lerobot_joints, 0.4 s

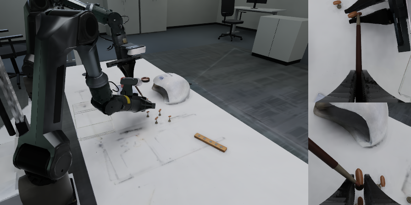R joints 44 116 -36 23 -51 -21, 361 -48 56, 82 36 -45, 48 -85 20, 10. L joints -29 106 -81 -18 57 53, 334 47 143, 7 -30 -95, -97 -25 1, 6. Camera 58 -661 458, 42 76 -50, 88 -48 0
{"right_j1.pos": 44.2, "right_j2.pos": 115.5, "right_j3.pos": -35.9, "right_j4.pos": 23.4, "right_j5.pos": -50.6, "right_j6.pos": -21.3, "right_grip.pos": 10, "left_j1.pos": -29.2, "left_j2.pos": 105.5, "left_j3.pos": -81.2, "left_j4.pos": -18.3, "left_j5.pos": 56.8, "left_j6.pos": 52.7, "left_grip.pos": 6}

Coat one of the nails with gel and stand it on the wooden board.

{"right_j1.pos": 44.2, "right_j2.pos": 115.5, "right_j3.pos": -35.9, "right_j4.pos": 23.4, "right_j5.pos": -50.6, "right_j6.pos": -21.3, "right_grip.pos": 0, "left_j1.pos": -27.6, "left_j2.pos": 103.8, "left_j3.pos": -80.1, "left_j4.pos": -18.8, "left_j5.pos": 57.6, "left_j6.pos": 54.3, "left_grip.pos": 0}
